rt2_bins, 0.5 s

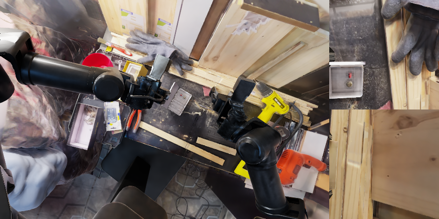R 503 -8 83, 56 22 -80, 37 -93 0, 64. L 359 173 75, 33 -25 -91, 13 -94 30, 0. Camera 291 137 718, 1 0 -100, 61 -79 1

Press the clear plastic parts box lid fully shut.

0 128 128 128 128 128 128 127 134 85 122 185 135 128 255
